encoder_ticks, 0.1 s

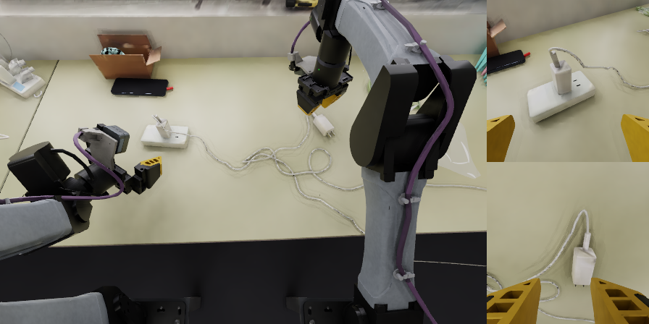R joints 5 142 134 -88 1 -26, 453 -176 70, -9 -2 -100, 51 -86 -3, 41. L joints 27 89 21 32 53 31, 330 230 71, 80 -49 -36, -53 -85 -2, 92. Camera 56 4 552, 45 0 -89, 0 -100 0
2101,3662,3576,1047,2055,1754,41,2352,3064,2286,2413,2646,2401,92

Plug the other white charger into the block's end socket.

2096,3665,3560,1030,2093,1765,40,2362,3036,2282,2342,2673,2437,93
